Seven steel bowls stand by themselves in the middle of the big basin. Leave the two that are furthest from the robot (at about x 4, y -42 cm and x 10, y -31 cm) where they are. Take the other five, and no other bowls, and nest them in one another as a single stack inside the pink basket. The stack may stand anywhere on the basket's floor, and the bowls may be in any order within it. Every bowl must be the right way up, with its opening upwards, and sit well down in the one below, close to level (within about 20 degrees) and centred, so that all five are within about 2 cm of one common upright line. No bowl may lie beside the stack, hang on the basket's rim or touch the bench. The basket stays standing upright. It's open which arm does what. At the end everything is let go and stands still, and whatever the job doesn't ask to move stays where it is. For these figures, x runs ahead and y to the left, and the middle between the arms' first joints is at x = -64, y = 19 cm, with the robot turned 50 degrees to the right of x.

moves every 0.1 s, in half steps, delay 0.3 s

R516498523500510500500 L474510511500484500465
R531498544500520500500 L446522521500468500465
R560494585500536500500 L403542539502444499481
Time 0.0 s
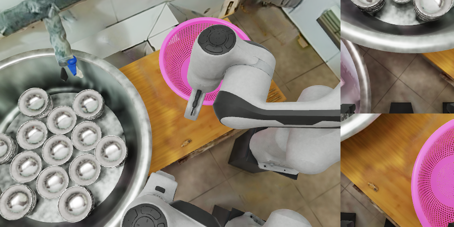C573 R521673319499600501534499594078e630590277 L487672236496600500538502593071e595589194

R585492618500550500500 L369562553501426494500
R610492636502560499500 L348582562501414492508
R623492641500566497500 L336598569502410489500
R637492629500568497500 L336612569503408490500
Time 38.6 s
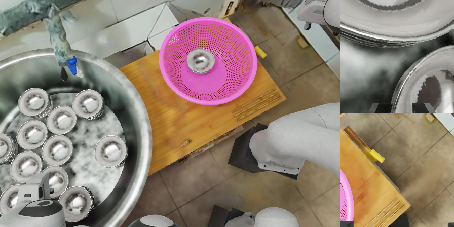C573 R620666370501600501597499475078e619595250 L387740245498594534494466594007e489633210

L500500497500502500496
hold
hold
L505476494
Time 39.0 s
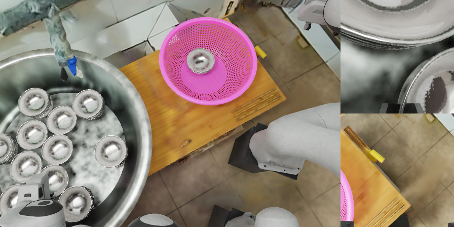C573 R620666370501600501597499475078e619595250 L387741245498594534494466594003e489634211

L510454490
L510406490497502500497
L513362491
L540330511498498497497
L568316531498494497497
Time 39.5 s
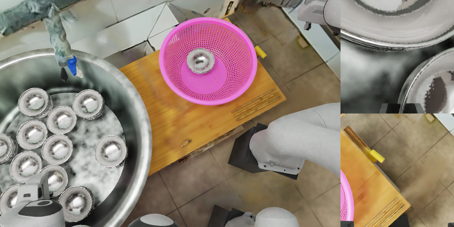C573 R620666370501600501597499475078e619595250 L385736244497594533495467594003e491630211

L604326554498492494497
L632340574498490494497
L656366586498490494497
L670386593501488494497
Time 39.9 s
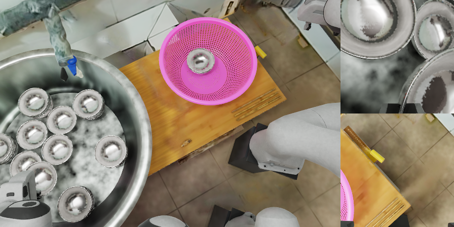C573 R620666370501600501597499475078e619595250 L387714248495594533494467594003e498619212

L681412598501488494497
L683430601500486497497
L686452602502486499497
L686466602502484499497
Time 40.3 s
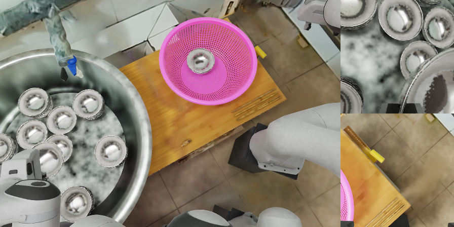C573 R620666370501600501597499475078e619595250 L404695264496595532490468594003e512603216

L685480600502484499497
L682488597500484500497
L680494596500484500497
L677496596500484500497
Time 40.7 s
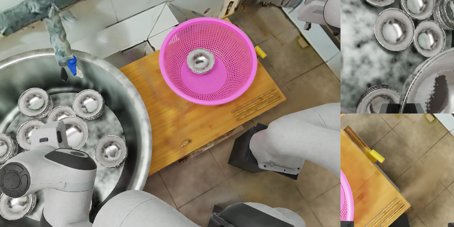C573 R620666370501600501597499475078e619595250 L426688283495595532484468593003e527593220

L673498594500484500497
L669500592501484502497
L663500591500486503497
L661502590498486504497
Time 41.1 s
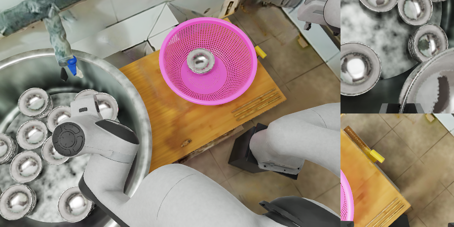C573 R620666370501600501597499475078e619595250 L450688302494595532478467592003e538589223

L658502590497486502497
L656502591498486501497
L653506593500484503497
L650510593500484503497
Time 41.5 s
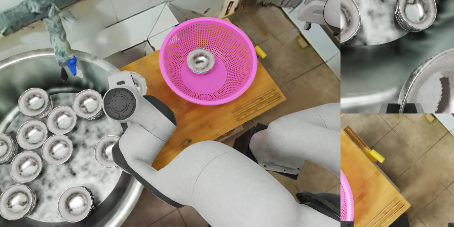C573 R620666370501600501597499475078e619595250 L473688321492595532473467591003e545587226

L647524595500486503497
L645538599500486500497
L637556605502486499497
L631568611500486497497
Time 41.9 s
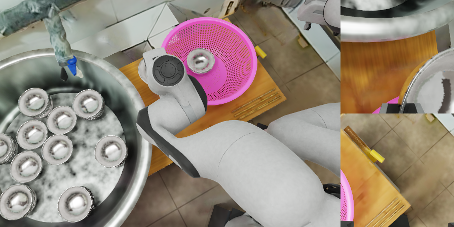C573 R620666370501600501597499475078e619595250 L500688339488595530468468589003e548588231

L622586612502486496497
L617598611500486497497
L601610603500486497497
L592616597500488497497
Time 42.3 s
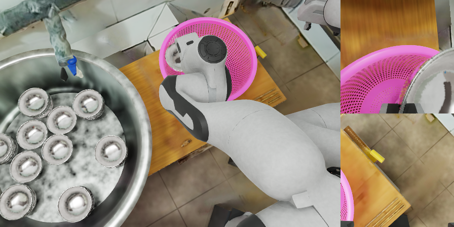C573 R620666370501600501597499475078e619595250 L519695353486595529463468587003e548592239

L566600576502490499497
L544580559502492499497
L516548537503494500497
L500520522
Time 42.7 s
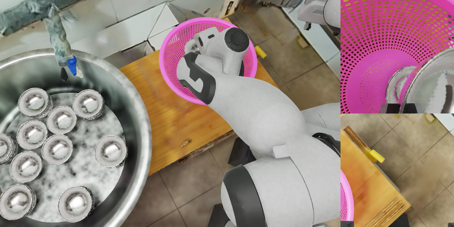C573 R620666370501600501597499475078e619595250 L536710366485595528458469585003e547600253

L492504510
L492496503
L496496501
hold
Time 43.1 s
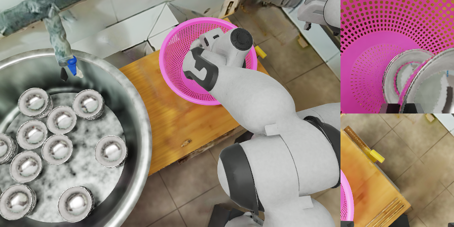C573 R620666370501600501597499475078e619595250 L539717371485595528457468585003e547605260

hold
hold
hold
L502500496
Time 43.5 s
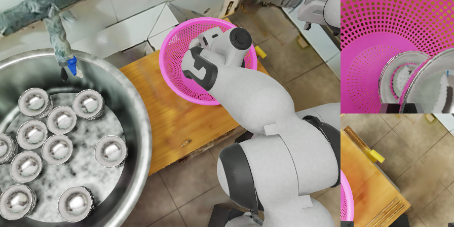C573 R620666370501600501597499475078e619595250 L538716371485595529456468584003e547606260

L502500496
L501500494
L499500496
L499500496
L498524497499500498505
L496550498
L494572502
L493586505
L496578508
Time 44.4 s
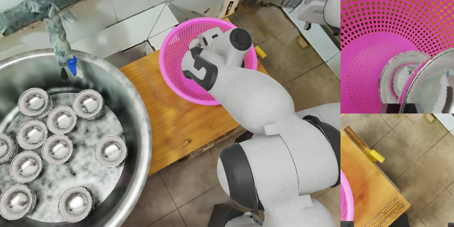C573 R620666370501600501597499475078e619595250 L538718371484595529456468584003e547607261

L498564511
L499548516
L499538520
L498524521
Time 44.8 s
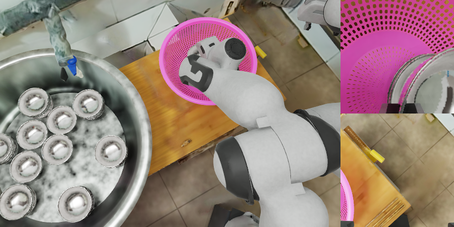C573 R620666370501600501597499475078e619595250 L537729369485595528456469584003e547611265

L497516519
L495508518
L494506516
L496504515
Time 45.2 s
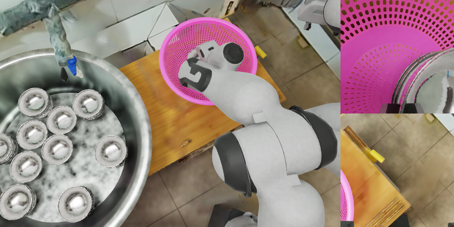C573 R620666370501600501597499475078e619595250 L538733369485595528456469584003e547614268

L496504512
L499504508
L499504506
hold
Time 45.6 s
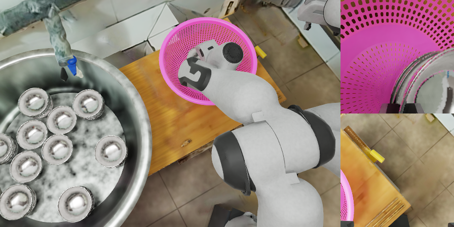C573 R620666370501600501597499475078e619595250 L537734371485595529456468584003e546614268

hold
hold
hold
hold
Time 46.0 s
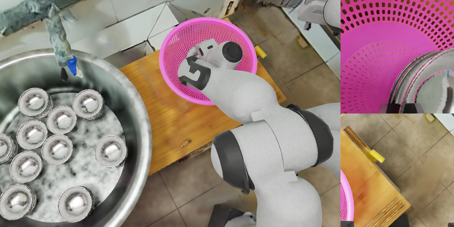C573 R620666370501600501597499475078e619595250 L537734372485595529456468584003e546615269

hold
hold
hold
hold
hold
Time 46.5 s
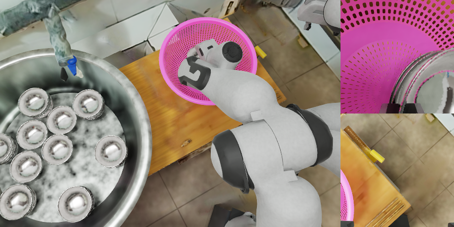C573 R620666370501600501597499475078e619595250 L537734372485595529456468584003e546615269

L499498498500498500540
L499498498500498500540
L500498497500498500531
L502498499500500500510
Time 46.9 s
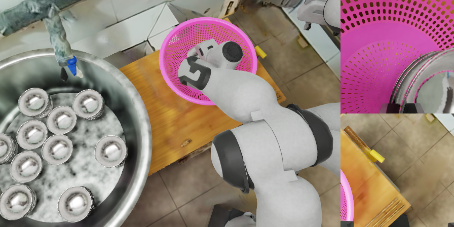C573 R620666370501600501597499475078e619595250 L537734372485595528456468584013e546615269

hold
hold
hold
hold
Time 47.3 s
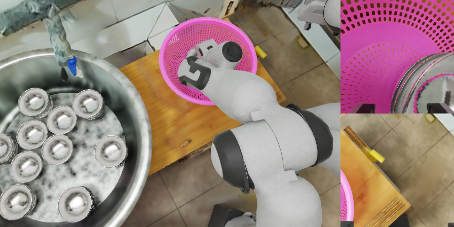C573 R620666370501600501597499475078e619595250 L537734372485595528456468584044e547614268

hold
L503470490
L507442483
L495396472500502500500
L483358458499504498500
L447342435496510498500
L415342410495514496500
L385366388493516497500
L371388375493518497500
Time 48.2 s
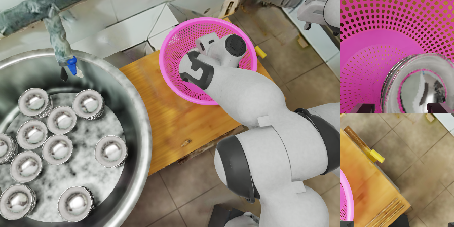C573 R620666370501600501597499475078e619595250 L535719371484594529456467583044e546607261

L365418370493520497500
L367436369495520496500
L368456370495520496500
L367468373496520498500
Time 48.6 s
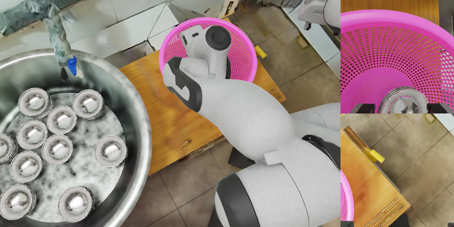C573 R620666370501600501597499475078e619595250 L514699359486595528461469587044e543596246

L367482376496520498500
L365490380496520498500
L364496383496520498500
L361498385498520497500
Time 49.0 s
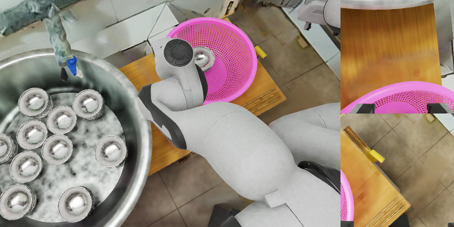C573 R620666370501600501597499475078e619595250 L490693341489596527467471590044e541592235

L360500388498520497500
L355498394498520497500
L351496399499520496500
L346500405499520496500
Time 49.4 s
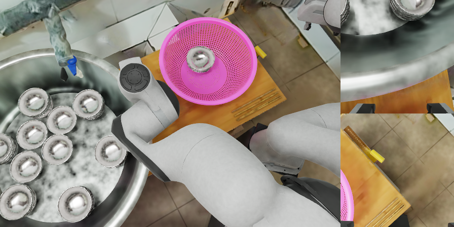C573 R620666370501600501597499475078e619595250 L467693323491596525474474593044e537591230

L344510409502522496500
L340518411502522496500
L340532414502520496500
L338542415503520493500
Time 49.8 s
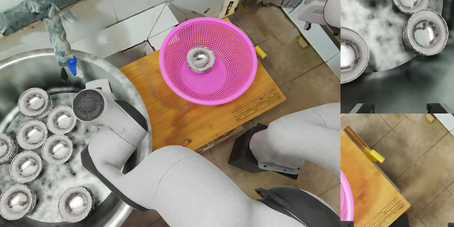C573 R620666370501600501597499475078e619595250 L445691305493597522481477595044e530593226

L339558420503520493500
L338572423502520496500
L344590426502520496500
L347604429500520497500
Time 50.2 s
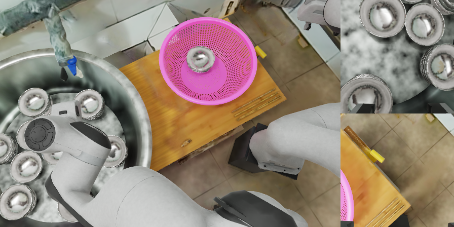C573 R620666370501600501597499475078e619595250 L422696289496598521488479597044e518600223

L358616436500520497500
L368622444502520499500
L394604460502518499500
L416584474504514499500
